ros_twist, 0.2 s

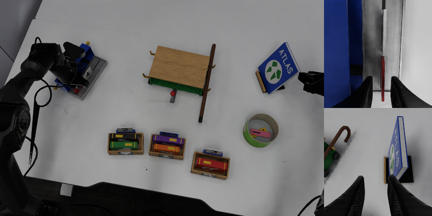R 500 -365 217, 61 48 -63, 41 -87 -26, 23. L 427 336 60, 12 -4 -99, -27 -96 1, 20. Camera 30 -37 944, 38 7 -92, 19 -98 0

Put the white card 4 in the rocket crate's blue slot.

right_twist: {linear: {x: 0.000, y: 0.000, z: 0.000}, angular: {x: 0.00, y: 0.00, z: 0.00}}
right_gripper: {position: 0.023}
left_twist: {linear: {x: 0.008, y: -0.011, z: 0.047}, angular: {x: -0.01, y: -0.08, z: -0.04}}
left_gripper: {position: 0.020}
